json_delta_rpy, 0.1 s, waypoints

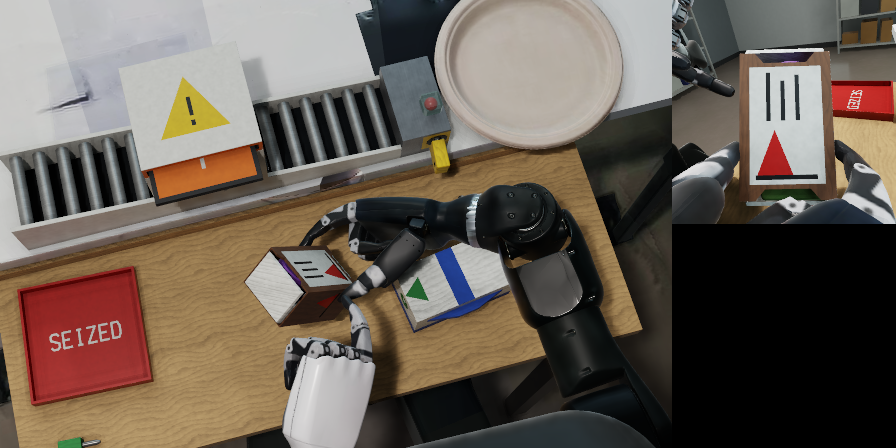R 425 35 52, -48 86 -14, 87 46 -18, 63, tips -18 72 179, -18 150 188, -23 86 125, -40 84 125, -57 84 117. L 354 52 93, 80 2 -60, 44 -69 58, 77, tips 21 77 170, 21 170 173, 26 105 118, 46 107 114, 62 108 107. Camera 123 74 1121, 31 -5 -95, -17 -99 0

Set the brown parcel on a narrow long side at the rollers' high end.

{"right": {"position": {"x": -0.2, "y": 0.1, "z": -0.4}, "rotation": {"roll": 0.4, "pitch": 0.0, "yaw": 0.2}, "grip": 0.19, "thumb": {"thumb_x": -0.1, "thumb_y": -0.1, "thumb_z": 0.0}}, "left": {"position": {"x": 23.4, "y": 0.7, "z": -21.3}, "rotation": {"roll": -0.3, "pitch": 0.3, "yaw": 0.5}, "grip": 0.78, "thumb": {"thumb_x": 0.0, "thumb_y": -0.4, "thumb_z": 0.0}, "index": {"index_x": 0.0, "index_y": 0.2, "index_z": -0.1}}}
